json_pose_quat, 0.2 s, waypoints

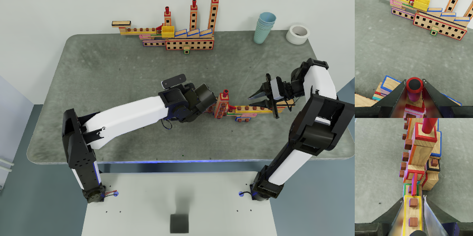R 307 -283 154, 9 77 -63, 98 3 18, 21. L 317 -11 227, 84 12 -53, 26 -95 20, 18. Camera -125 -9 823, 48 1 -88, -1 -100 -1
{"right": {"position": [0.307, -0.283, 0.154], "rotation": [0.247, -0.601, -0.673, -0.353], "gripper": 0.021}, "left": {"position": [0.317, -0.011, 0.227], "rotation": [0.025, 0.859, 0.163, 0.485], "gripper": 0.018}}

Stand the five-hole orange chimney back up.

{"right": {"position": [0.307, -0.283, 0.153]}, "left": {"position": [0.317, -0.023, 0.228], "rotation": [-0.016, 0.858, 0.146, 0.492], "gripper": 0.000}}
